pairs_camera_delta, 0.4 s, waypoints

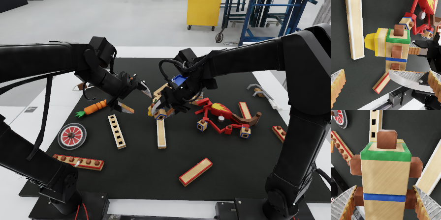R -14 10 621, -66 58 48, 68 21 70, 53. L -90 -27 596, 67 45 59, 72 -57 -39, 86. Camera 566, -1 -75 -66

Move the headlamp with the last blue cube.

R: position x=-6 y=-3 z=-22 rotation rx=-1.0 ry=-3.4 rz=+1.7 grip=-41 | L: position x=+5 y=-6 z=-2 rotation rx=+0.9 ry=+1.6 rz=-0.5
